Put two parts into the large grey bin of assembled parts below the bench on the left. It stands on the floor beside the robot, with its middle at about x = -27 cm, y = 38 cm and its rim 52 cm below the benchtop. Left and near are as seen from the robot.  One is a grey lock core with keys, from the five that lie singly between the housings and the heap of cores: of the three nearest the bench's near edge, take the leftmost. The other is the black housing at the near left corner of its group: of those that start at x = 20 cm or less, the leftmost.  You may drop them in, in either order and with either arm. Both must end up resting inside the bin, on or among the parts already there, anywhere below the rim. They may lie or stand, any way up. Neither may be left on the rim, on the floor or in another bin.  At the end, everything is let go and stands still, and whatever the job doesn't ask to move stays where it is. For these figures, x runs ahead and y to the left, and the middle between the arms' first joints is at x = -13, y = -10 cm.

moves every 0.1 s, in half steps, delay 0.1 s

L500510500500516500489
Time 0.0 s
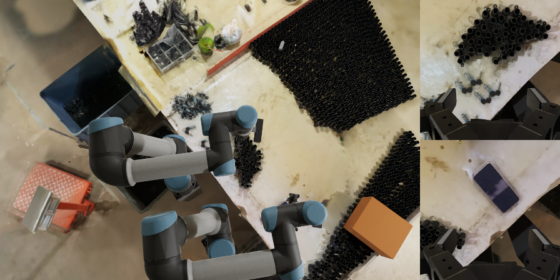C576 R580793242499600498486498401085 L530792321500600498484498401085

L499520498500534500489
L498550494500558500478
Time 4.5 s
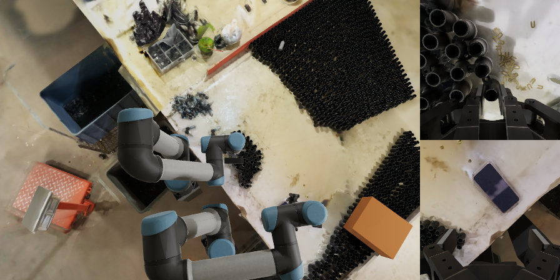C576 R580793242499600498486498401085 L528857316500600500400500502017

hold
hold
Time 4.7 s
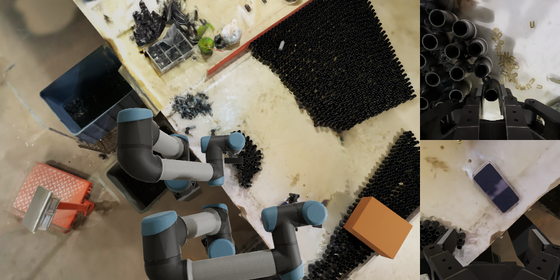C576 R580793242499600498486498401085 L527857317500600500400500502017

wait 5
L502486499
L502474499
L500444500
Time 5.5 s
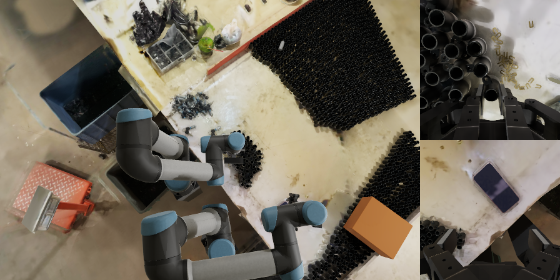C576 R580793242499600498486498401085 L527856317500600500400500502017

L497418503
L461420535499498498490
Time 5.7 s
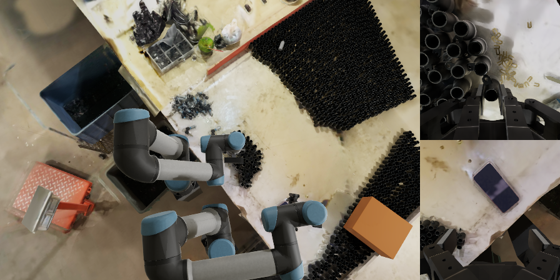C576 R580793242499600498486498401085 L527853317500600500400500502017

L425428565497494499490
L386456598494482500490
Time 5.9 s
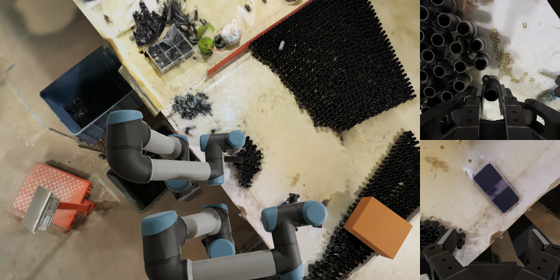C576 R580793242499600498486498401085 L526849318500600500400500502017

L358478620489472500490
L338496630485458499490
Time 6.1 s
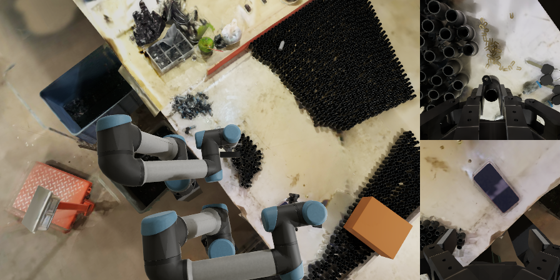C576 R580793242499600498486498401085 L520846323500600499400500499017

L327506634481448500490
L316510627477438502490
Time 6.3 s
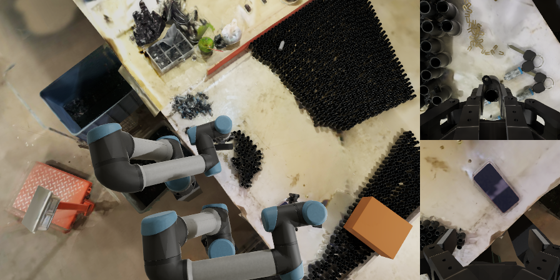C576 R580793242499600498486498401085 L510845332500600496400499491017

L307512620476430504490
L298512606479422505490
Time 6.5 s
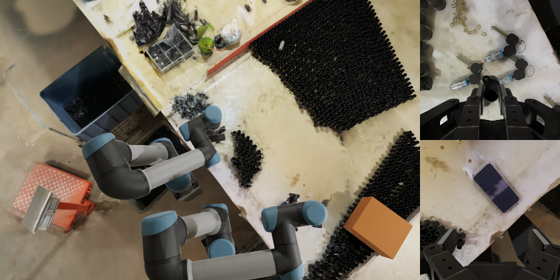C576 R580793242499600498486498401085 L500846340500600492402498479017

L291512591482416509490
L283512575487410511490
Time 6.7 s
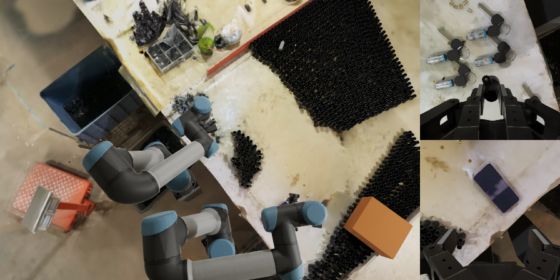C576 R580793242499600498486498401085 L484847348501599486408495460017

L278512562489406512490
L274512551495402515490
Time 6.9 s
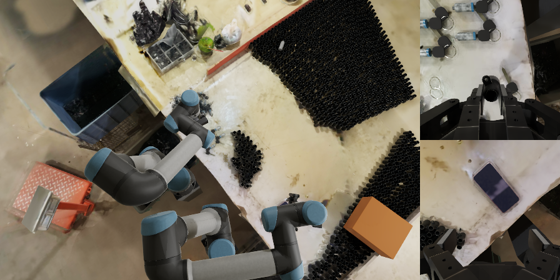C576 R580793242499600498486498401085 L475847352501599484415493448017

L272514541495400517490
L273528523497398516490
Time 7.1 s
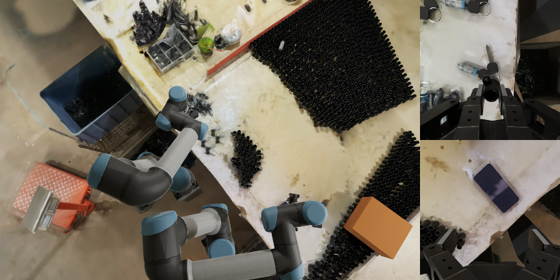C576 R580793242499600498486498401085 L461848355501599483428489432017

L276542508498398518490
L288568478500398517490
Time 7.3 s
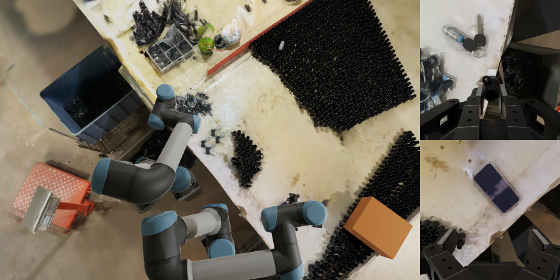C576 R580793242499600498486498401085 L447849357501598483444486418017

L303590453502400516490
L330616422505402515490
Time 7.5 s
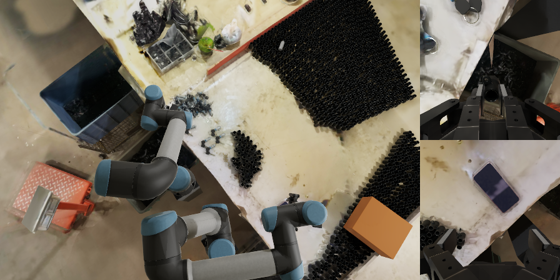C576 R580793242499600498486498401085 L434852357502599483463485408017

L353634397507404514490
L372648380511408513490
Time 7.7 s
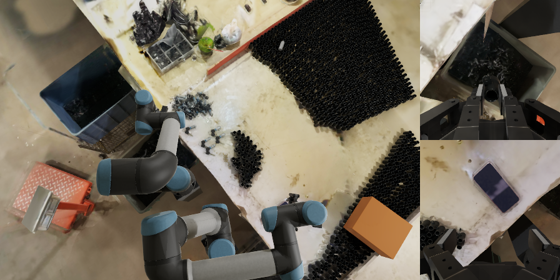C576 R580793242499600498486498401085 L423859353502599484484485403017

L387656368513412512490
L397658365517418511490
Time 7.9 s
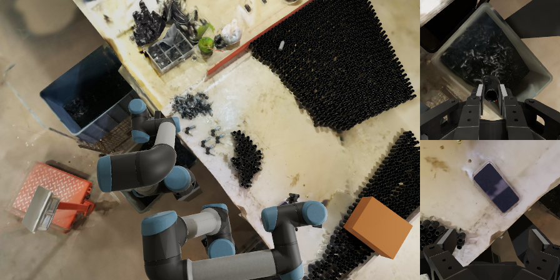C576 R580793242499600498486498401085 L413870345502599488508488401017

L402658361518424509490
L414644371517432507490
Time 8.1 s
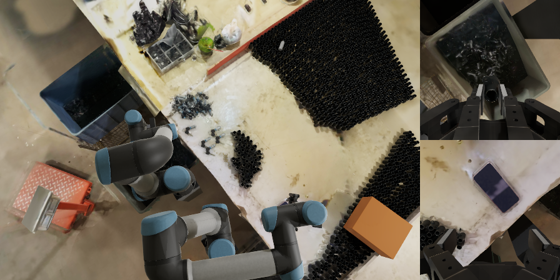C576 R580793242499600498486498401085 L408877339501600491521490403017

L424630381517440505490
L442602404512456504490
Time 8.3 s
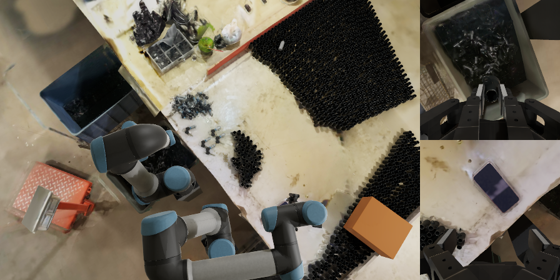C576 R580793242499600498486498401085 L401888330501600496538496408017

L457578426510470503490
L474550452506482500490
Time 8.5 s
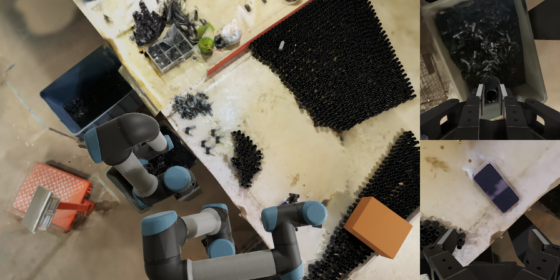C576 R580793242499600498486498401085 L398893326500600498545498411017

L487530471504490501490
L496516482
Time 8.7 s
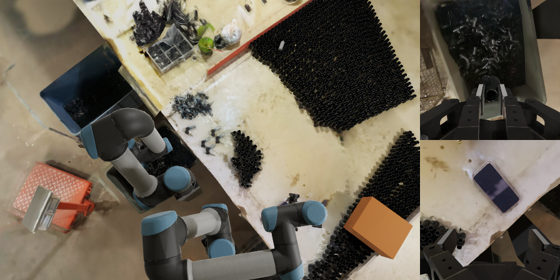C576 R580793242499600498486498401085 L396897323500600500549500413017

L500508489
L502504493
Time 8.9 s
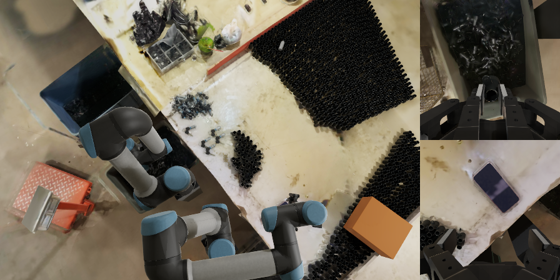C576 R580793242499600498486498401085 L395898322499600500550501414017

L502502495
L502502495
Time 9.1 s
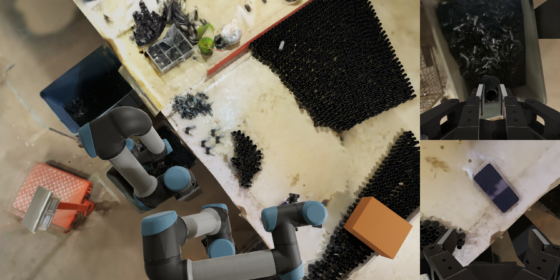C576 R580793242499600498486498401085 L395898321499600501551501414017

L503502497
hold
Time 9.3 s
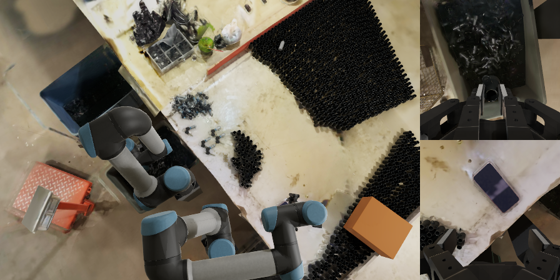C576 R580793242499600498486498401085 L395898321500600500551501414017

hold
hold
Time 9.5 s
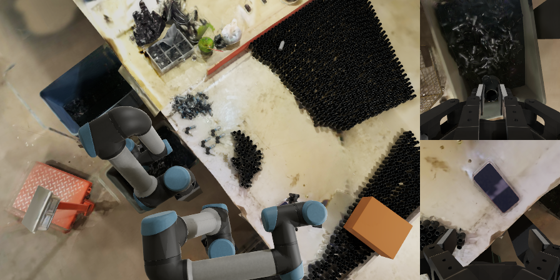C576 R580793242499600498486498401085 L396898321500600500551500414017

hold
hold
L501496502500500500519
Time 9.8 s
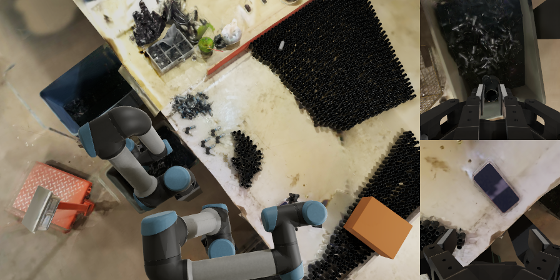C576 R580793242499600498486498401085 L396898321500600500551500414017

L501494502500500500519
L499496503500500500519
